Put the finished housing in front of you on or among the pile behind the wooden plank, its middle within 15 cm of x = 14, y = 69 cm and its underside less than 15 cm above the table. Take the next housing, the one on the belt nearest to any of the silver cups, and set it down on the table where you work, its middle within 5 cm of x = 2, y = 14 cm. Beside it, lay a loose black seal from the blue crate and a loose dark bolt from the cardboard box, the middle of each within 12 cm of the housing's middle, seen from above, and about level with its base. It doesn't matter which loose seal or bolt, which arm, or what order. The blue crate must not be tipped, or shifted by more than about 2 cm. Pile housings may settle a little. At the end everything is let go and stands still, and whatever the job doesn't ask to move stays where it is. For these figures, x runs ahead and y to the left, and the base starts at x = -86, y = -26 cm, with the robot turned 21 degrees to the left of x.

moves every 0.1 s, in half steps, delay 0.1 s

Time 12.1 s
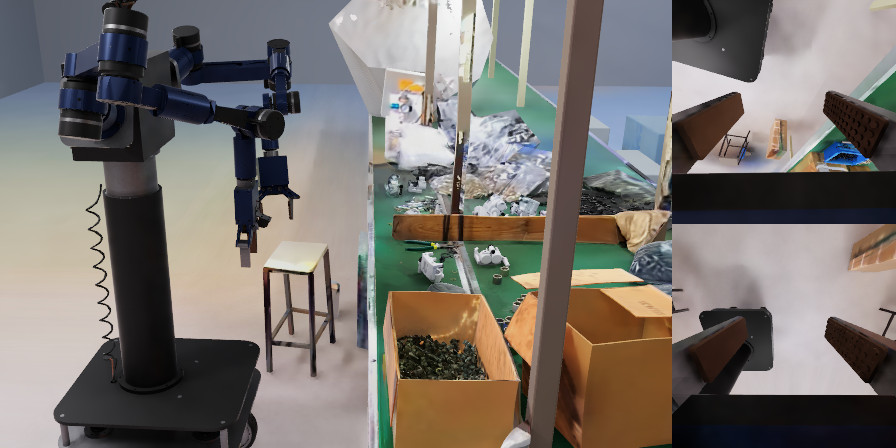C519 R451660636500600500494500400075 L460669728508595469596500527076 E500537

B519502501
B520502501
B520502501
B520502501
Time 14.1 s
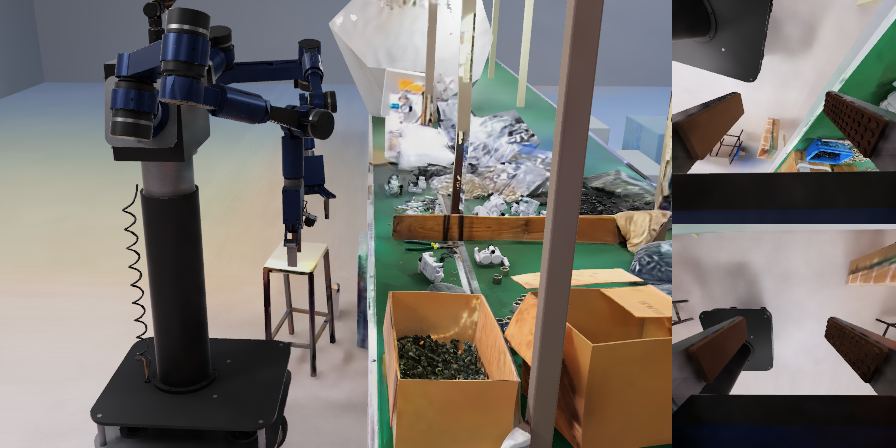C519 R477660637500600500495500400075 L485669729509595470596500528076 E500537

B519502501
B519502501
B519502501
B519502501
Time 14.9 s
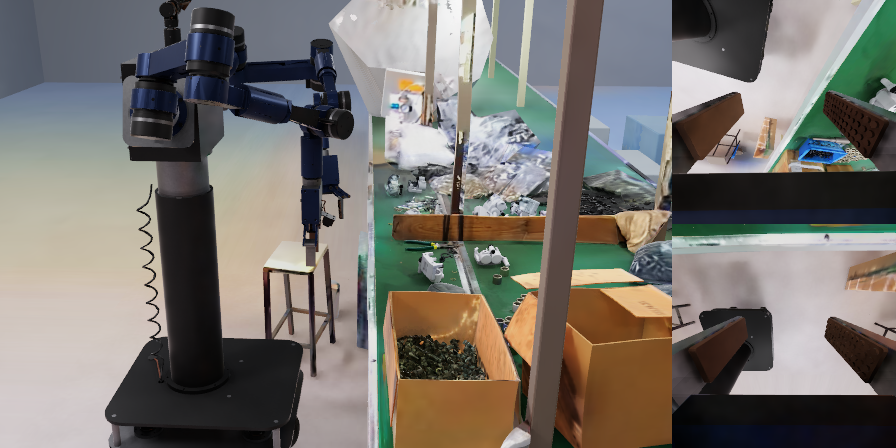C519 R488660638500600500495500400075 L495669730509595470596500528076 E500537

B519502501
B519502501
B519502500
B519502501
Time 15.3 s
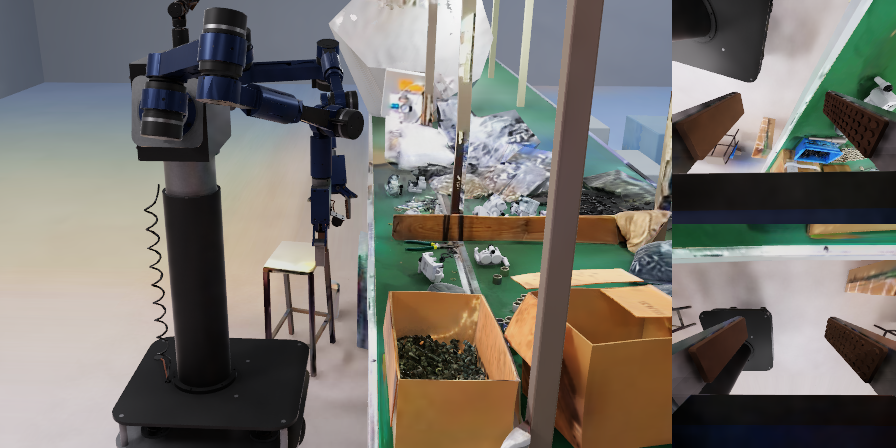C519 R493660638500600500495500400075 L500669730509595470596500528076 E500537

B519502501
B519502501
B520502501
B520502501
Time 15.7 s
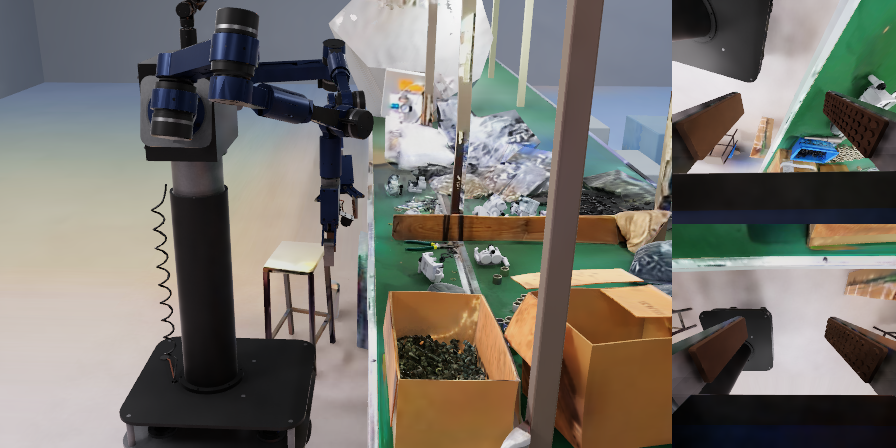C519 R498660638500600500495500400075 L505669730509595470596500529076 E500537

B520502501
B520503501
B519503501
B519503501
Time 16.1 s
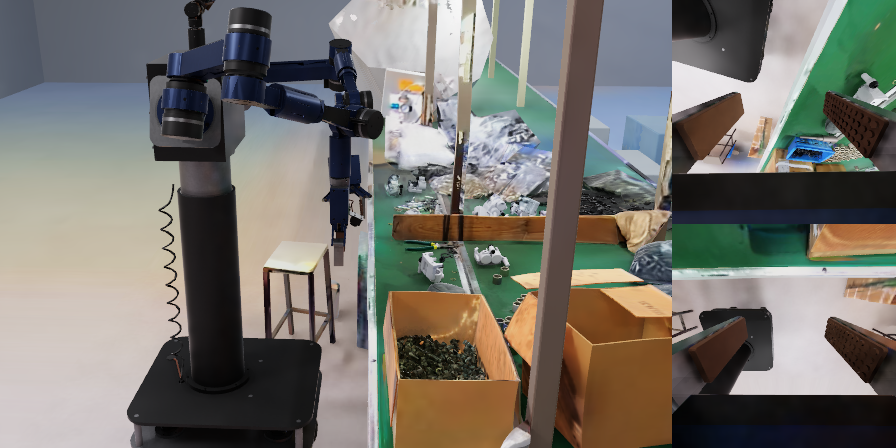C519 R504660638500600500495500400075 L510669730509595470596500529076 E500537

B519502501
B519502501
B519502501
B519502501
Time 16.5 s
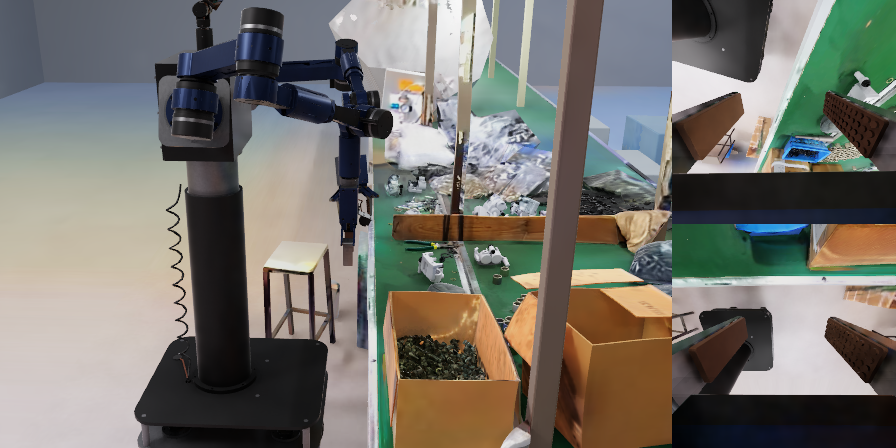C519 R509660639500600500495500400075 L515669731509595470596500529076 E500537

B519502501
B519502501
B520502501
B520502501
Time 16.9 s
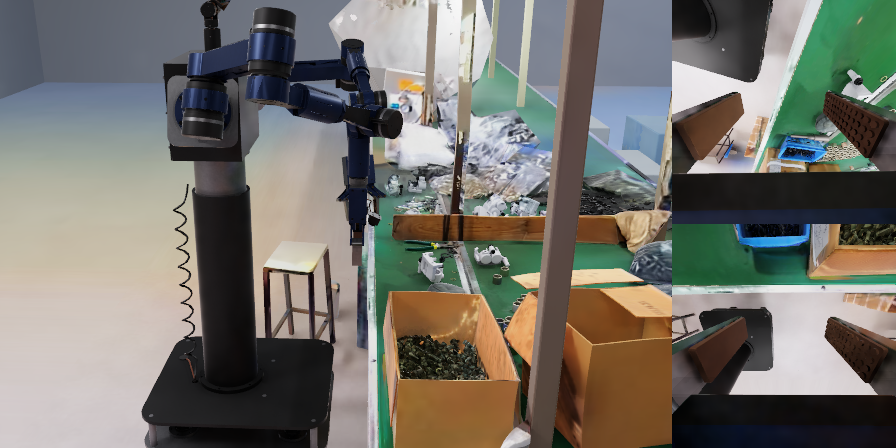C519 R514660639500600500496500400075 L520669731509595470596500529076 E500537

B520502501
B519502501
B519502501
B519503501
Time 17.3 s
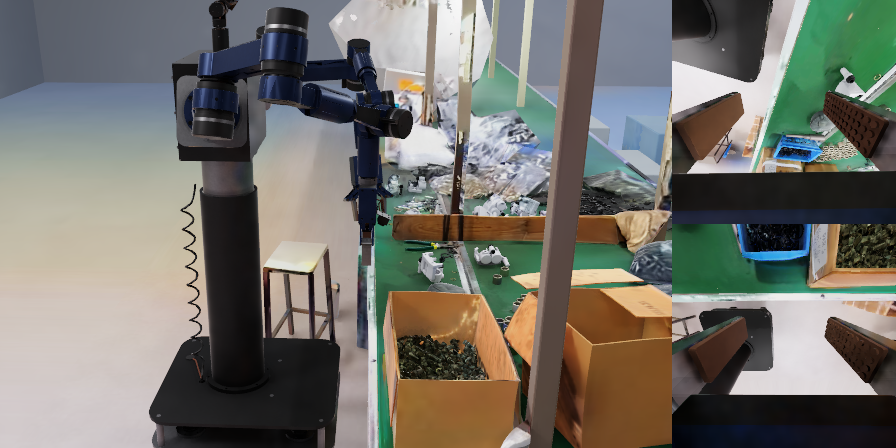C519 R519660639500600500496500400075 L526669731509595470596500529076 E500537

B519503501
B520503501
B520502501
B520502501
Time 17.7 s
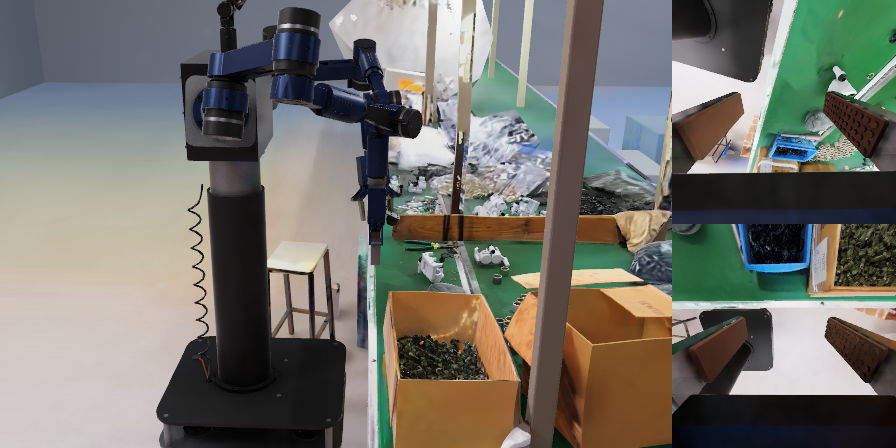C519 R524660639500600500496500400075 L531669732509595470596500529076 E500537

B519502501
B519502501
B519502501
B519502500
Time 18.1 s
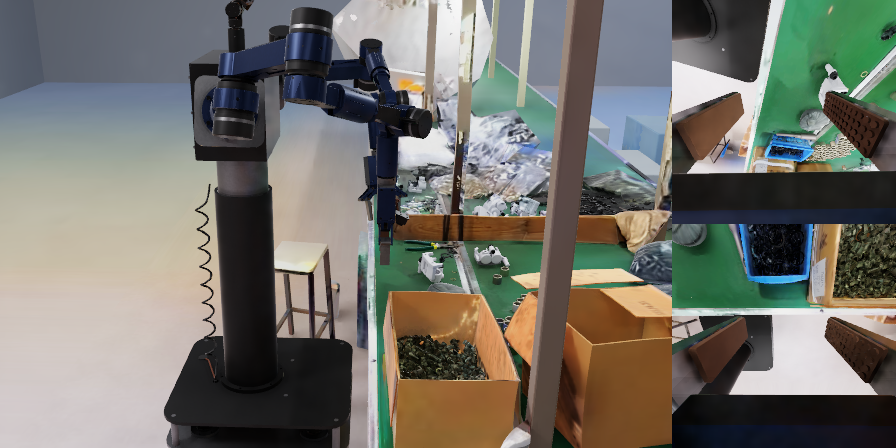C519 R529660640500600500496500400075 L536669732509595470596500529076 E500537

B519502501
B519502501
B519502501
B519502501
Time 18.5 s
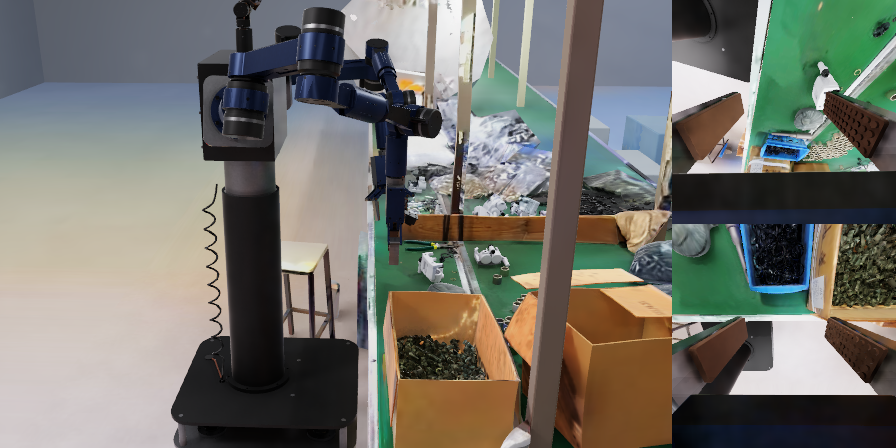C519 R535660640500600500496500400075 L541669732509595470596500530076 E500537

B520502501
B520502501
B520503501
B519503501
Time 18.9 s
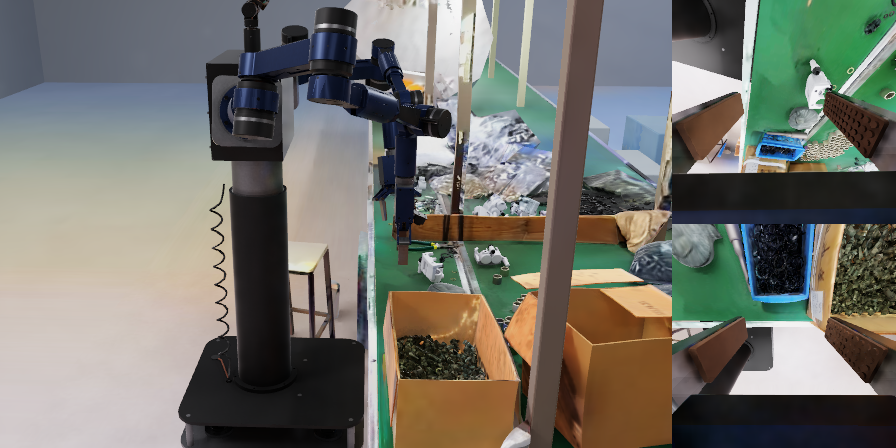C519 R540660640500600500496500400075 L546669732509595470595500530076 E500537

B519503501
B519502501
B519502501
B519502501
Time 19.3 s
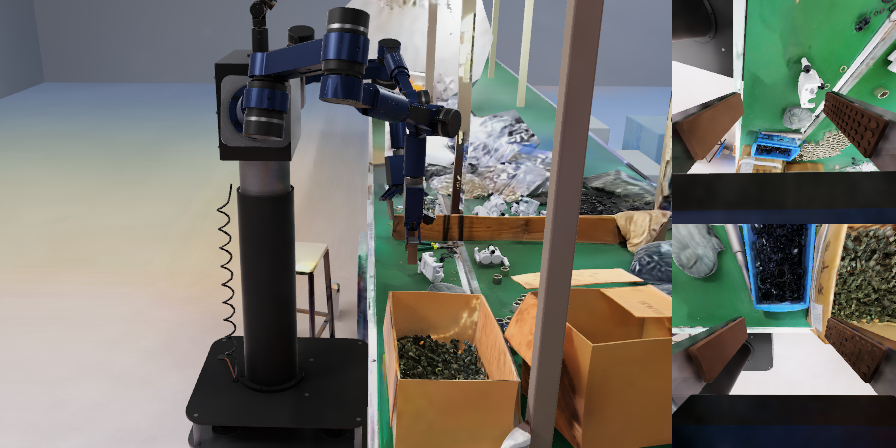C519 R545660641500600500496500400075 L551669733509595470595500530076 E500537

B520502501
B520502501
B520502501
B519502501
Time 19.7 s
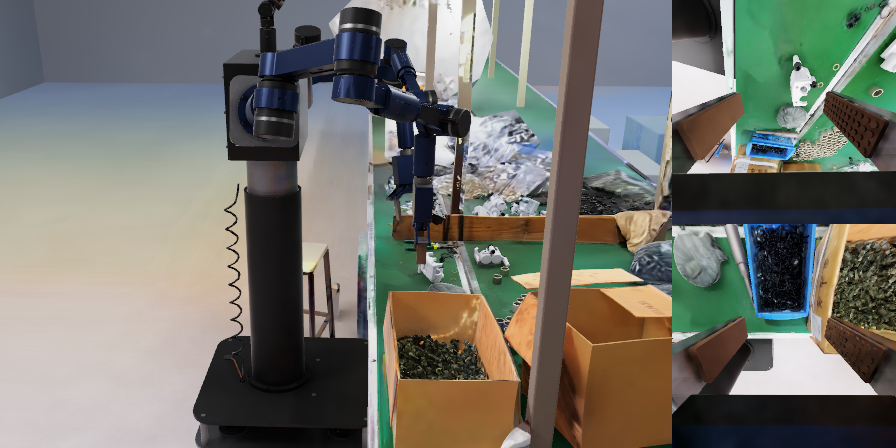C519 R550660641500600500497500400075 L556669733509595470595500530076 E500537

B519502501
B519502501
B519502501
B519502501
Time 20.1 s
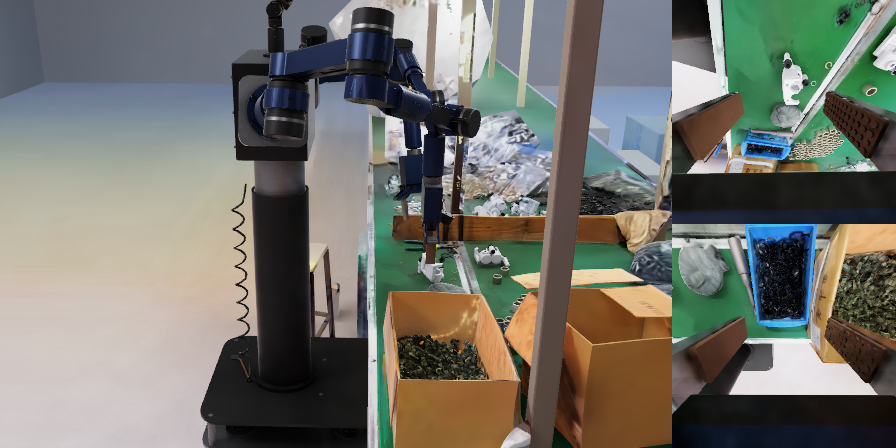C519 R555660641500600500497500400075 L561669733509595470595500530076 E500537

B514502500
B509502500
B505501500
hold
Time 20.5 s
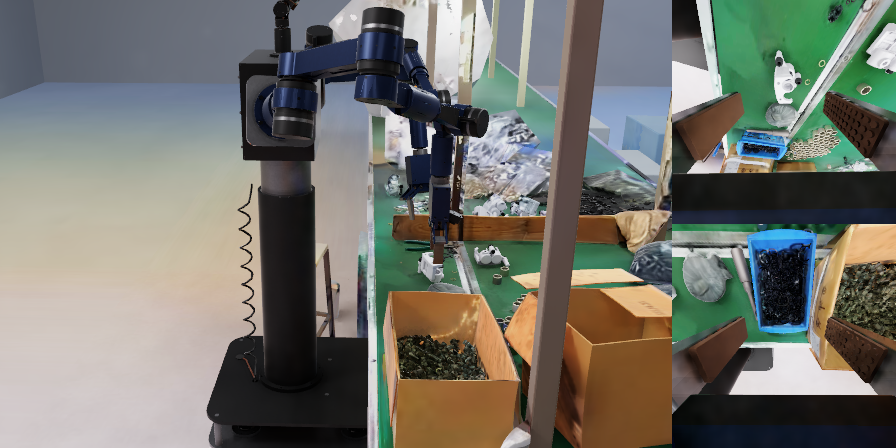C519 R559660642500600500497500400075 L564669734509595470595500530076 E500537

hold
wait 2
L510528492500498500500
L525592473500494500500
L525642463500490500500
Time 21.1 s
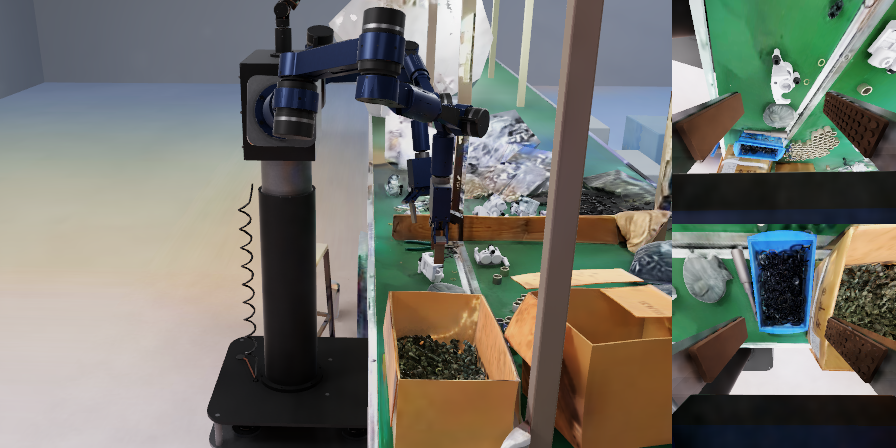C519 R559660642500600500497500400075 L568678731511595470595500533076 E500537

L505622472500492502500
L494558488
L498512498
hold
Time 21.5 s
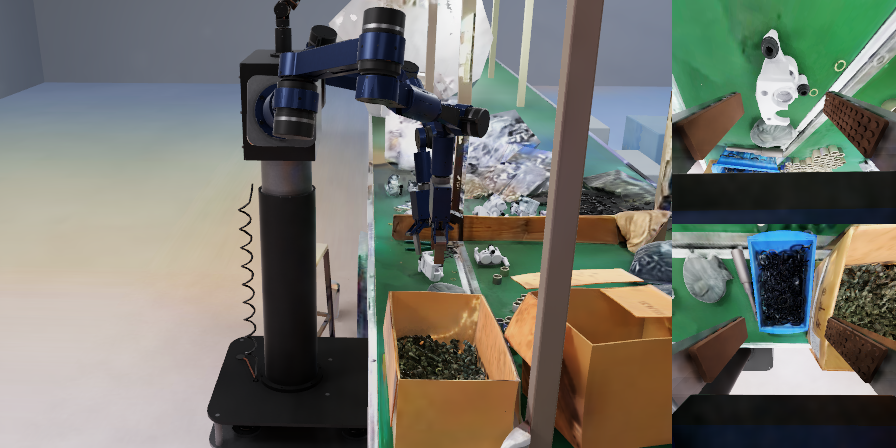C519 R559660642500600500497500400075 L569693728511595470593501536076 E500537

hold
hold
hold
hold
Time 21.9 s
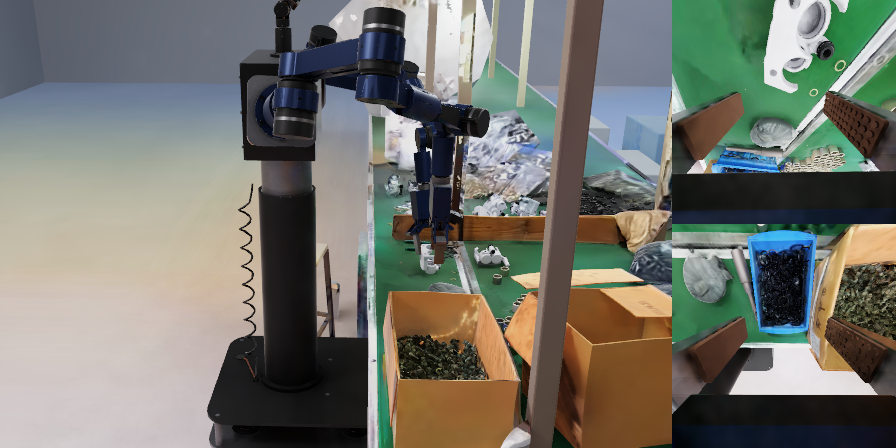C519 R559660642500600500497500400075 L569693728511595470593501536076 E500537

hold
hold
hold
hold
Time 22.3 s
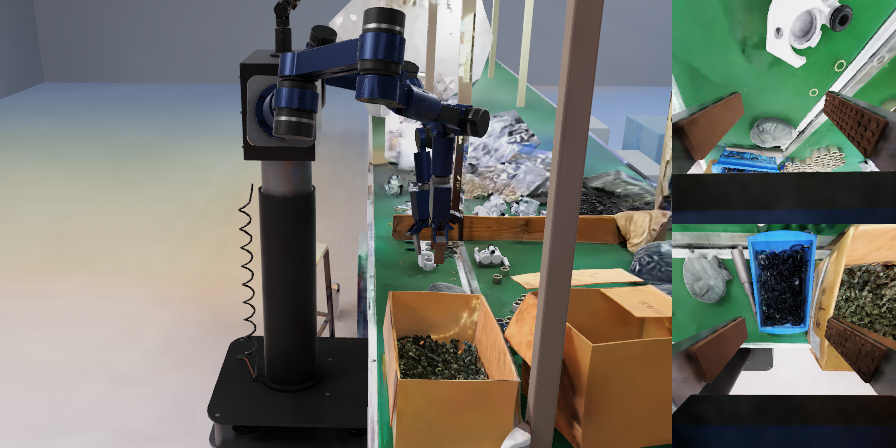C519 R559660642500600500497500400075 L569693728511595470593501536076 E500537

L500502502500502500500
L500502512502508500500
L501502524502514500500
L503504536502520500500
L503504544502524502500
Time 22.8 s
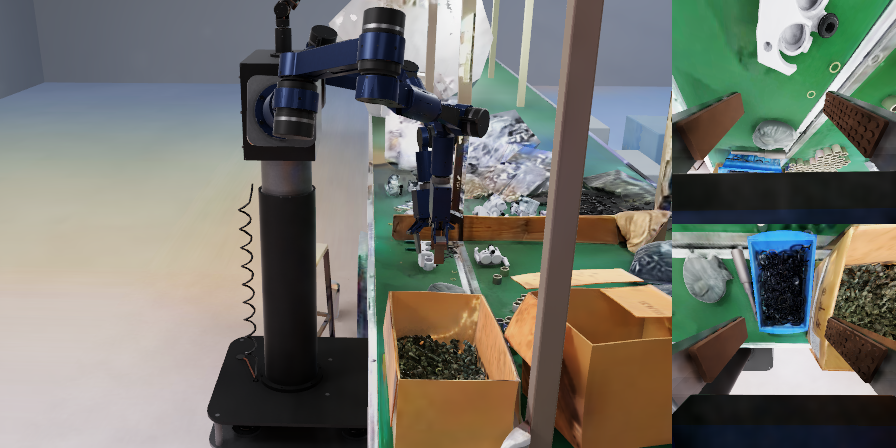C519 R559660642500600500497500400075 L569693732508595470597500526076 E500537

L504502548502526502500
L504502550502528500500
L504502548500528500500
L503500546498526502500
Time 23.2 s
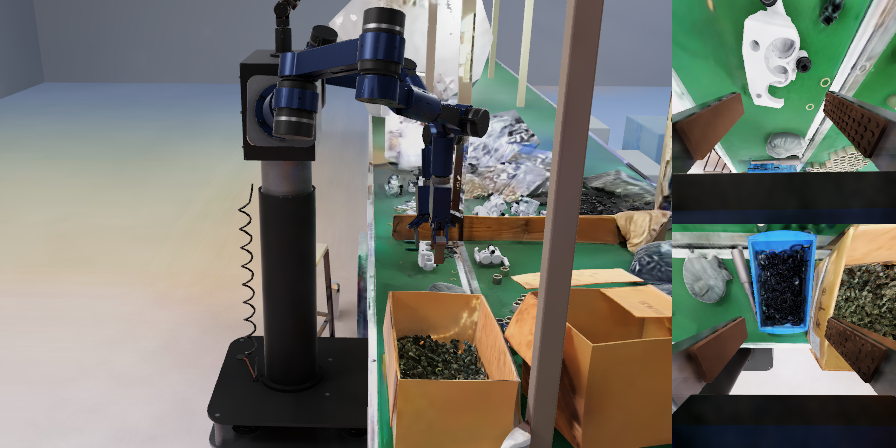C519 R559660642500600500497500400075 L570694741501595470600500504076 E500537

L503498542498524502500
L503498534498520500500
L503498526498514500500
L501498516498508500500
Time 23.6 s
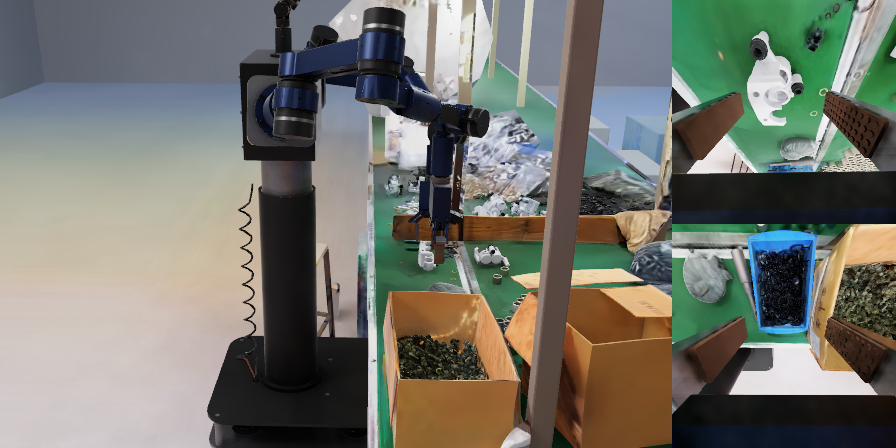C519 R559660642500600500497500400075 L570693748496595469599501488076 E500537

L500500506
hold
hold
hold
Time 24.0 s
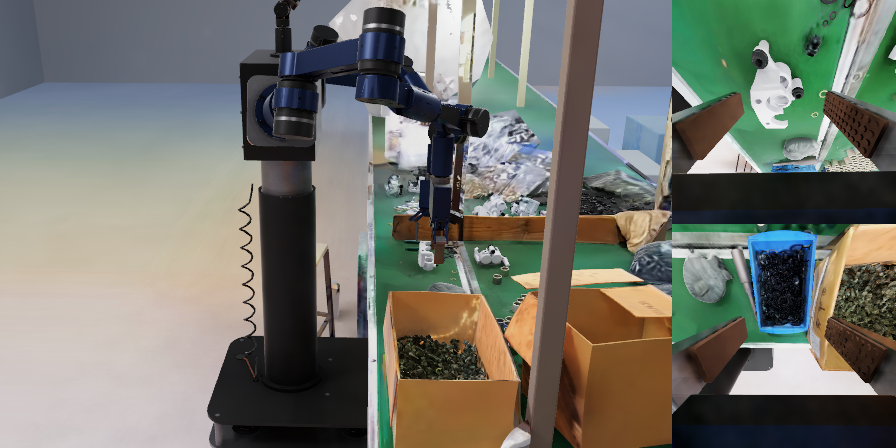C519 R559660642500600500497500400075 L570693749495595468599501487076 E500537

hold
L498510498500494500500
L494520494500488500500
L494522494500490500500
L494514496
L498512496
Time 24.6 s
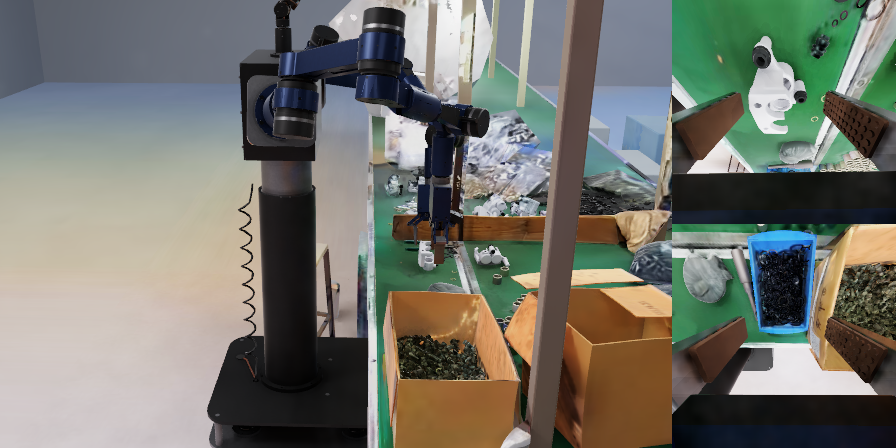C519 R559660642500600500497500400075 L569697748497595468600501493076 E500537

L500514494
L500516494
L500514494
L498514496
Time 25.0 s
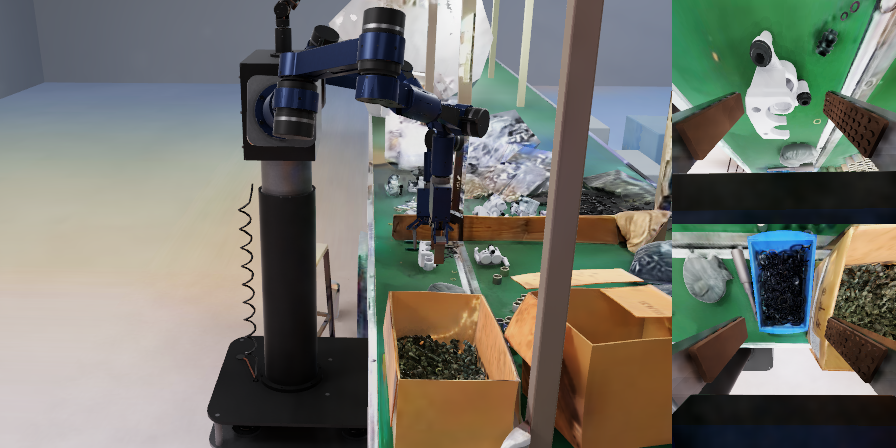C519 R559660642500600500497500400075 L569699747497595468600501494076 E500537

L498512496
L500510496
L500510498
L500510498
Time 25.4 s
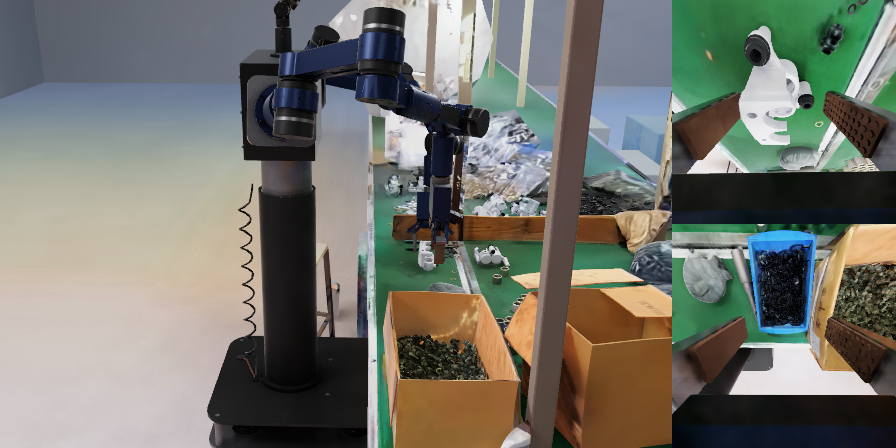C519 R559660642500600500497500400075 L569702746497595468600501494076 E500537

L498508498
L500506498
L500506498
L500506498
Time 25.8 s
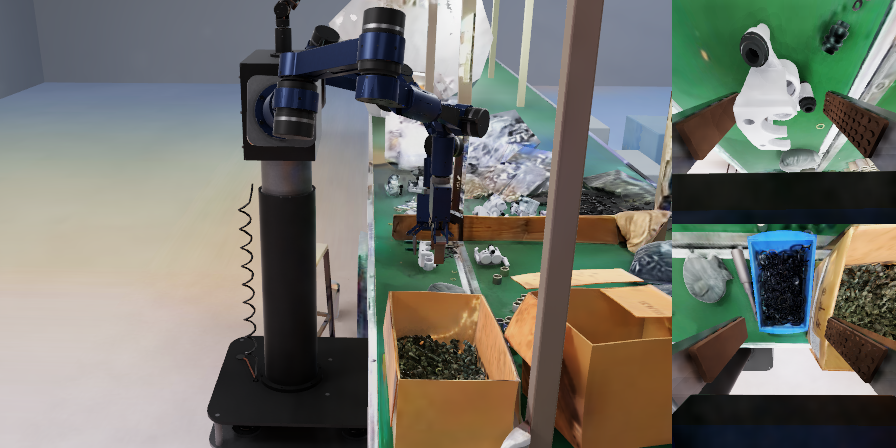C519 R559660642500600500497500400075 L569703746497595468600501494076 E500537

L500506498
L500506498
L500504498
L500504498
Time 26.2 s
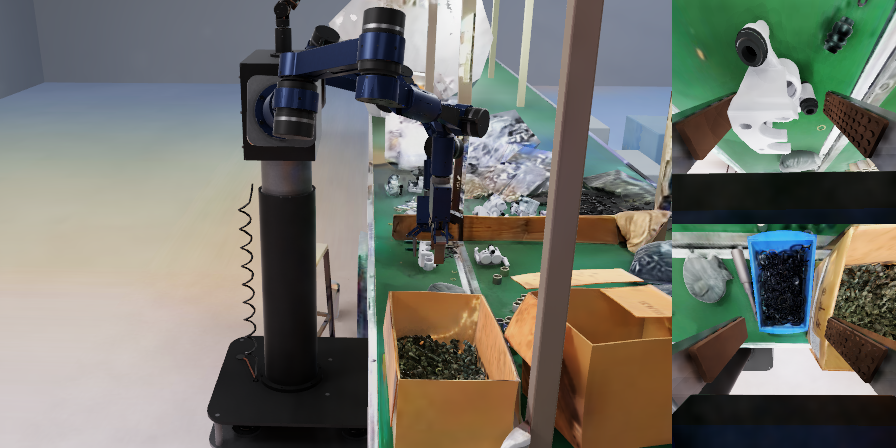C519 R559660642500600500497500400075 L569704746497595468600501494076 E500537

L500504498
L500506498
L500506498
L498504498
